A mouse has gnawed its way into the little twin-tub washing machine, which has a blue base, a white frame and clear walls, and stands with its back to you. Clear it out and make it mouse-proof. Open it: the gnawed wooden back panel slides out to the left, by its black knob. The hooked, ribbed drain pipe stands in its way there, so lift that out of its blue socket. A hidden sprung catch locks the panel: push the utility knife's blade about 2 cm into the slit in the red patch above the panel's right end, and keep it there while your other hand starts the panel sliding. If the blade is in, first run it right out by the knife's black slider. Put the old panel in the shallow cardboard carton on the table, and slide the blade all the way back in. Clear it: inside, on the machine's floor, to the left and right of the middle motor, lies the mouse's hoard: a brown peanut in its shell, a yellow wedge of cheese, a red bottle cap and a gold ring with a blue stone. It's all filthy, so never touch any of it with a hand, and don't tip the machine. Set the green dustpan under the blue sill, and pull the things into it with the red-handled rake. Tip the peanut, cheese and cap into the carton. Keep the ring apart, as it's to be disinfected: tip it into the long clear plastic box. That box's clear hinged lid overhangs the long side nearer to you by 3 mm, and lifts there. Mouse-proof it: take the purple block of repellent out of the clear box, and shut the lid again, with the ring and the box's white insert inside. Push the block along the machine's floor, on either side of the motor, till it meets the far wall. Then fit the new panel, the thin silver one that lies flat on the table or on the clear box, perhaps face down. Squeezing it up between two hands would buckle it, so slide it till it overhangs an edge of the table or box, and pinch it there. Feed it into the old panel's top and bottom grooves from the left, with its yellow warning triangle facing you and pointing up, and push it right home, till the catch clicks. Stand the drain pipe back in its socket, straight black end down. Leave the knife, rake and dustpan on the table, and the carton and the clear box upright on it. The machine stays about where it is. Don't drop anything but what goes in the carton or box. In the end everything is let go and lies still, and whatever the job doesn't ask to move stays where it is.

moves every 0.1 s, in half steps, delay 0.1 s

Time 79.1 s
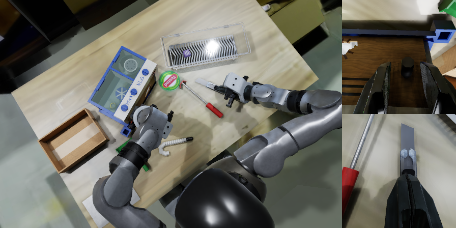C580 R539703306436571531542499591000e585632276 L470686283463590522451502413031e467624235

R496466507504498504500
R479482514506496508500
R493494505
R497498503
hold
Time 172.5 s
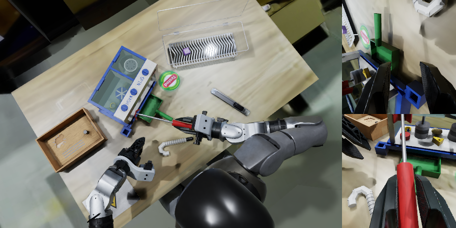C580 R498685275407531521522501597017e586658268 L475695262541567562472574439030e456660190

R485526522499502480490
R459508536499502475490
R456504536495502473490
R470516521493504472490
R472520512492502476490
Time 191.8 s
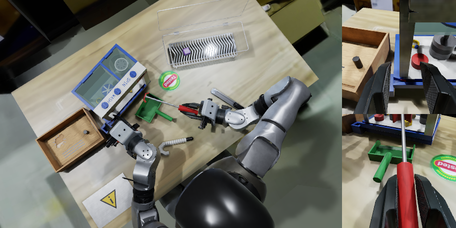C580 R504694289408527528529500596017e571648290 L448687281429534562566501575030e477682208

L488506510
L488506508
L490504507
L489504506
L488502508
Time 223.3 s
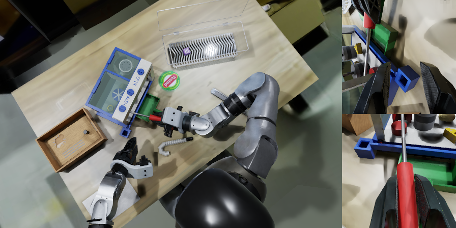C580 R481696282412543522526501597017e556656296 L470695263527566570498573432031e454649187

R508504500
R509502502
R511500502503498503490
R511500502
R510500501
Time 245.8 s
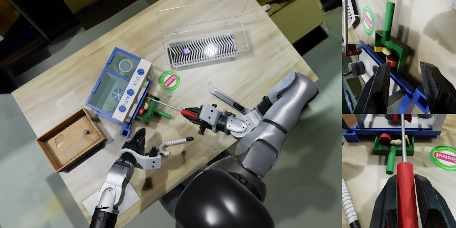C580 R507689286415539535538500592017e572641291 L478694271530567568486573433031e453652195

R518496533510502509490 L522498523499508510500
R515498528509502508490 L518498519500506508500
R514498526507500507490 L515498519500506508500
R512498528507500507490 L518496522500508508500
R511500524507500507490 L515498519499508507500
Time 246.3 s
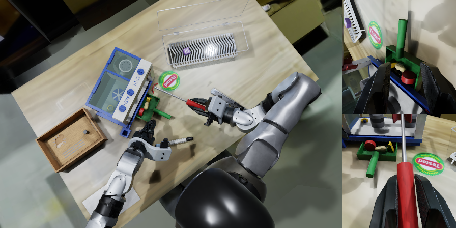C580 R510688293413530538539497592017e572640290 L484693276531569565476572435031e453654203

R511502521507502504490 L511498515500506506500e505512518
R508500515504500504490 L510498512500504506500e505512515
R505498515504500504490 L506494514503504506500
R505500515 L506494514503504506500
R506502517504502501490 L505494513
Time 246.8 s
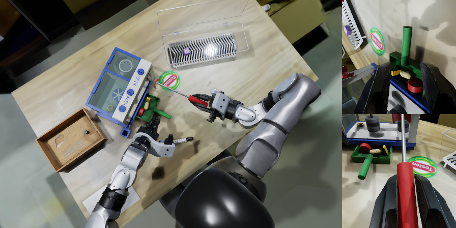C580 R512688296411526539539496592017e573641290 L487693279531571563472571435031e453655207

R508502515504502501490 L508494512
R506502514 L507496510502502504500
R503502511 L505496507
R503502508 L502496504
R503502508 L503496503
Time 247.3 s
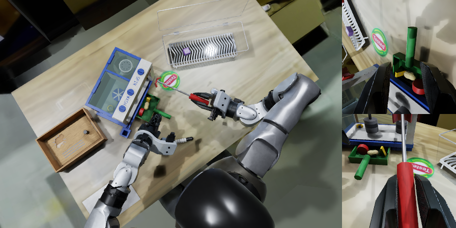C580 R513688297411524539539495592017e573641290 L488693280531571563470571436031e454655209

R503502508 L503496503
R503504508 L503496503
R503504508 L503496503
R503504508 L503496503
R502504507 L503496503
R502504507 L503496503
R502502507 L503498503
R503502506 L503498503
R502502504 L503498503
R503502506
R502502507
R502502507
R502502504
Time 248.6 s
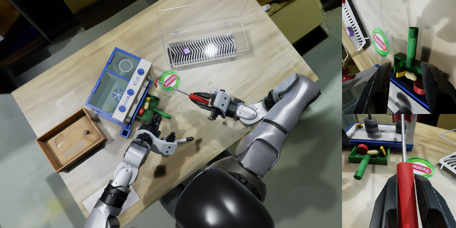C580 R513688297411524539538494592017e573641290 L488692281531571564469571436031e454655210

R502502507
R500502506
R502502504
R503502506
R502502504
R500502506
R502502507
R502502504
R502502504
R502502504 L506516508
R502502507 L509530517
R502502507 L509536519
R502502504 L500526511
R502500504 L500522508
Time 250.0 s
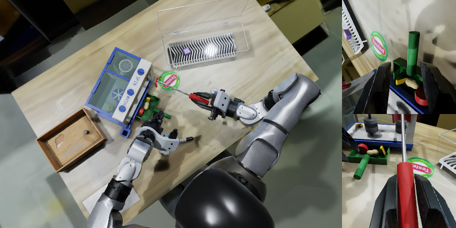C580 R513688297411524539538494592017e573641290 L490696284531571564469571437031e455657213

L503522508
L506522508
L503518506
L503514506
L503512506
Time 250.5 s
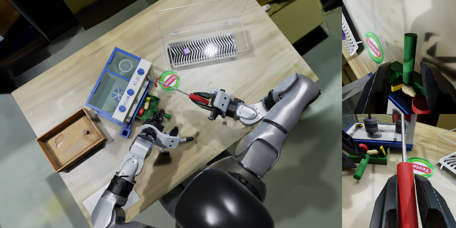C580 R513688297411524539539494592017e573641290 L490700285530571564469570436031e457659215

L504512504
L503512503
L504512504
L503508503
L503504500
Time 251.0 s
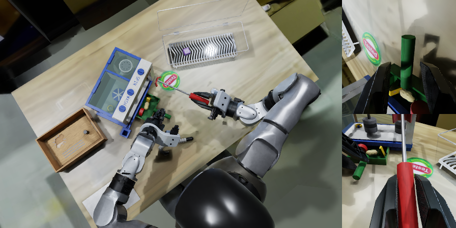C580 R513688298411524539539494592017e573641290 L490703287530571564469570436031e457660216

hold
hold
hold
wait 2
L501500499500500497468
L500500500499500499468
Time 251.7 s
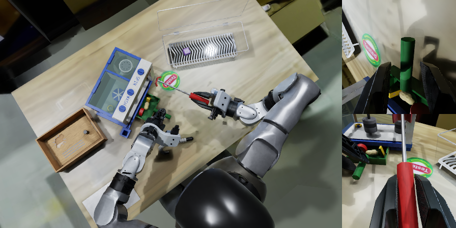C580 R513688298411524539539494592017e573641290 L491703287530571564469571436024e458661216

L500500500499500499483
L497502500499500499488
L497502500499500499488
L497502500499500499488
hold
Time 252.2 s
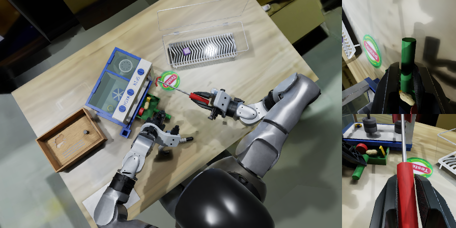C580 R513688298411524539539494592017e573641290 L491703287531570564468571437013e458661216

hold
hold
L506500497
L512500492
L522498488503500506490
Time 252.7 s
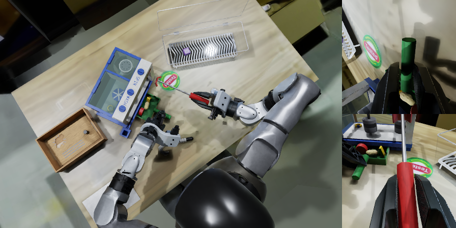C580 R513688298411524539539494592017e573641290 L491703287531570564469571437013e458661216

L531496485508502512490
L535490483512502522490
L538482483515500525490
L533466473511498518490
L525454464505496510490
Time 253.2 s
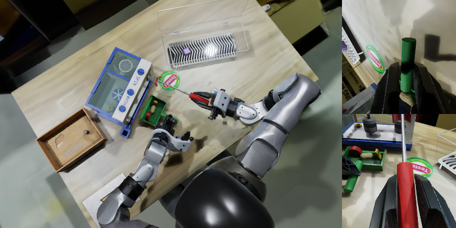C580 R513688298411524539539494592017e573641290 L498702283523571567461570440013e458663214

L498458449493492502490
L474466440487486496490
L462472432484484491490
L481478453490490491490e490496455
L480478454488490492490e494494454
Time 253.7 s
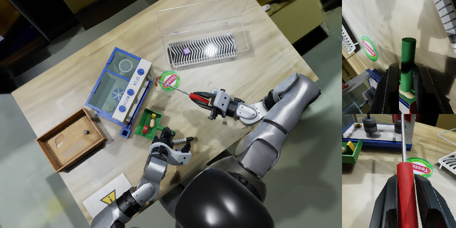C580 R513688298411524539539494592017e573641290 L493695271517576563467564431013e456660207

L471476452488488492490
L456474438484484494490
L477480457490490493490
L469478472494486495490
L450478478496480496490
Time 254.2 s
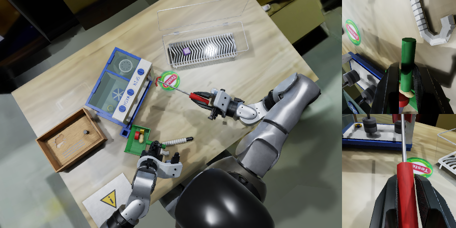C580 R513688298411524539539494592017e573641290 L486691260514581557478559422013e454656196

L428476477496474499490
L457480488499484499490e504488469
L452484502501484501490e505498480
L438484511504480504490
L416482515506472508490
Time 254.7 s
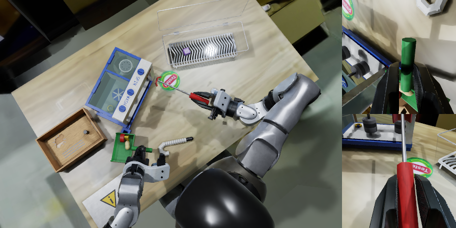C580 R513688298411524539539494592017e573641290 L474687258505582557491557418013e454652189

L440488510503480506490
L438492517506482508490
L430496523507480510490
L416498529510476512490
L437496524509482511490
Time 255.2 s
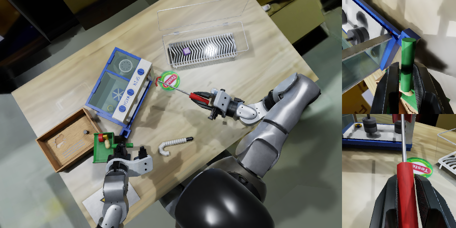C580 R513688298411524539539494592017e573641290 L459686261492580560502560420013e454651188

L437498524508484512490
L429500527509482514490
L421500530511478515490e499520521
L436500522508482512490e501518517
L444498519506486511490
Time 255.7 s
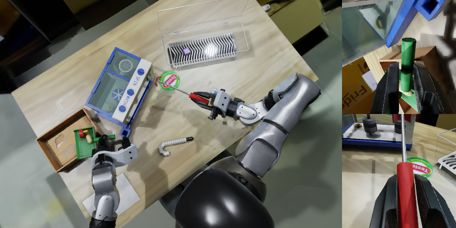C580 R513688298411524539539494592017e573641290 L446687267479576562508565424013e453653192

L447494516506488511490
L454494517507488510490
L462498514506490508490
L469498513503492508490
L472494510503494508490
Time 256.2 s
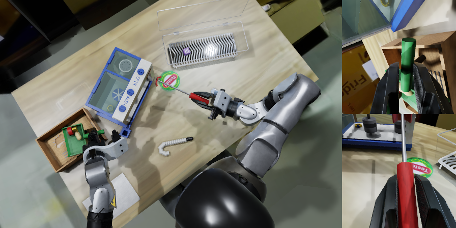C580 R513688298411524539539494592017e573641290 L438688270471573562512567427013e453655195

L476494508505494507490
L479494508503496506490
L482494508503496506490
L483494506503496506490
L485492508505498507490
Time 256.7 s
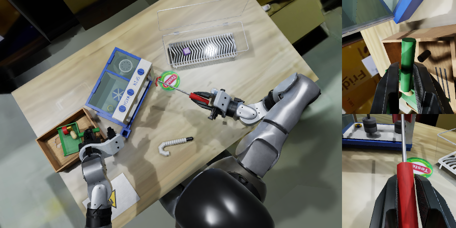C580 R513688298411524539539494592017e573641290 L434688272467572562513568428013e453656197

L485492508503498506490
L487492505503498506490
L492492503
L494492503
L494492503
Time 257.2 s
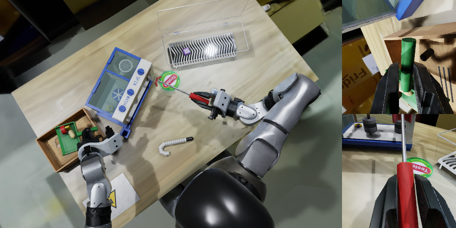C580 R513688298411524539539494592017e573641290 L433688272466571562513569429013e453656197

L494492503
L496492502
L496492502
L496492502
L496492502
L496492502
L494494500
L496494502
L496496502
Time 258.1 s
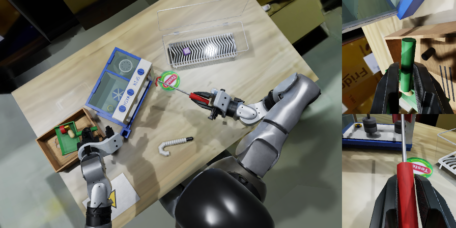C580 R513688298411524539539494592017e573641290 L432688272465570562513569429013e453656197

L497496500
L497496500
L497496500
L497496500
L497496500
L497496500
L497496500
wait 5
L500494500507500490490
L499488499513502477490
L498486496518502465490
L500486497521502462490
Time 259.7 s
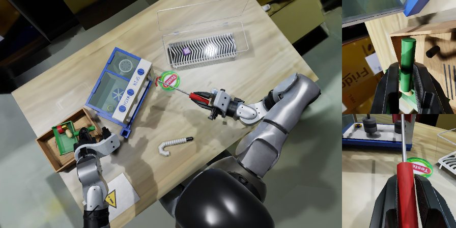C580 R513688298411524539539494592017e573641290 L431685272469568566516572433013e453655196

L501484499523502464490
L501482499523502464490
L500482494523502464490
L497482494523502464490
L495482493523502467490
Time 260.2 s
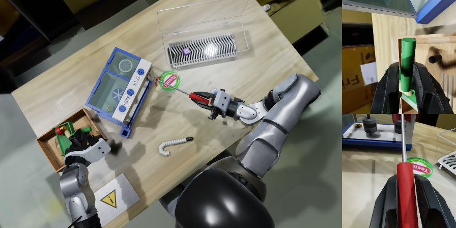C580 R513688298411524539539494592017e573641290 L430682271486563577534576444013e454655193

L495482493524502468490
L495482490524502468490
L493482490526500469490
L494482492526500469490
L494484492524502471490
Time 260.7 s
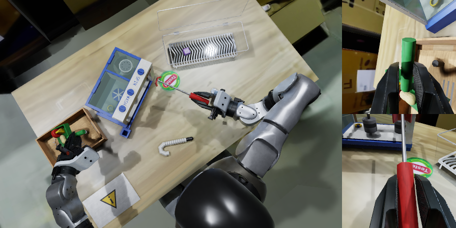C580 R513688298411524539539494592017e573641290 L427678269497551586550575457013e454656192

L494482492524502471490
L493484490524502471490
L494486489523502472490
L494488489519500477490
L494488492516500480490
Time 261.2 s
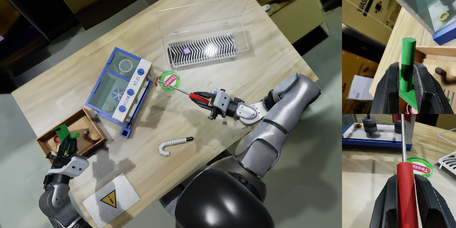C580 R513688298411524539539494592017e573641290 L425675267506536593563571468013e455659194

L498494496511502485490
L498496496509502487490
L498492496511502485490
L498490496513502482490
L498490496514500485490
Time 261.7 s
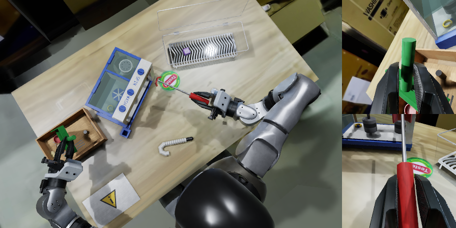C580 R513688298411524539539494592017e573641290 L424674266509529595570567473013e455660196

L500494497509500490490
L503496500505502494490
L504502501
L504498501
L506498503
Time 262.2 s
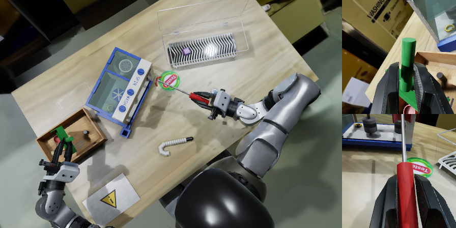C580 R513688298411524539539494592017e573641290 L423674265510525596572565476013e455660198

L506498503
L506498503
L506498503
L506498503
L506498503
L506500503
L506500503
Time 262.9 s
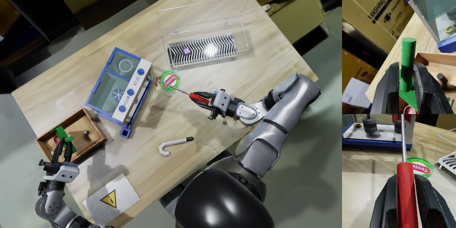C580 R513688298411524539539494592017e573641290 L423673265510524597573564477013e455661198

L506500503
L506500503
L504500501
L504502501
L504502501
L504500501
L506500503
L506500503
L504502501
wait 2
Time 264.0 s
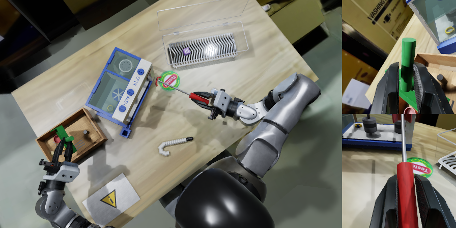C580 R513688298411524539539494592017e573641290 L423673265510524597573565476013e455660198

hold
L504502501
L504502501
hold
hold
